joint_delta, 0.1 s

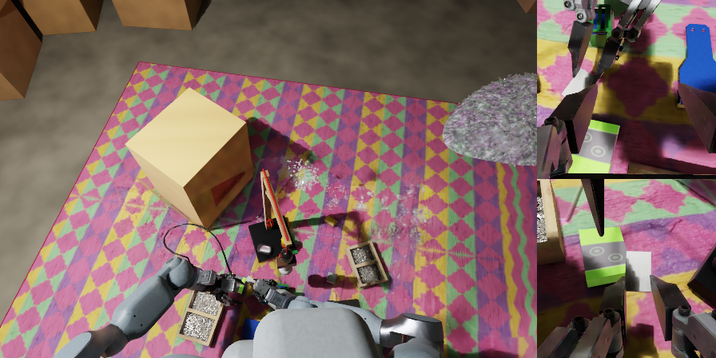R joints -45 65 -51 89 25 -22 18, 336 125 100, 49 56 -67, 83 -54 16, 21. L joints 48 -31 23 -91 -8 -4 54, 288 165 146, -9 -63 -77, -99 14 0, 65. Camera 42 43 1476, 48 0 -88, -3 -100 -2

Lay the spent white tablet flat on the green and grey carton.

R508546504452514488492479 L516548489475475478500501
